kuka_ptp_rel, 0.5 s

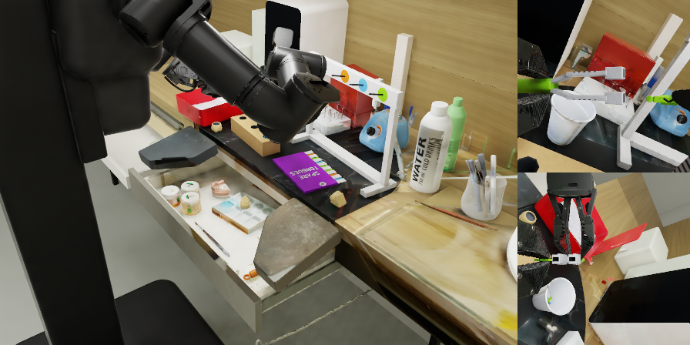R joints -39 -45 55 -117 -69 36 0, 434 52 193, 34 81 -48, 83 -50 -25, 4. L joints -36 67 -78 -125 13 33 30, 480 181 121, 88 -28 -37, -46 -39 -80, 18. Camera -380 -1075 737, 49 70 -52, 81 -58 -1

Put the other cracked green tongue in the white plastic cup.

R: PTP_REL {A1 -5.69, A2 6.28, A3 1.53, A4 9.84, A5 3.41, A6 2.46, A7 4.12}
R: GRIP(0.0)
L: GRIP(0.0)
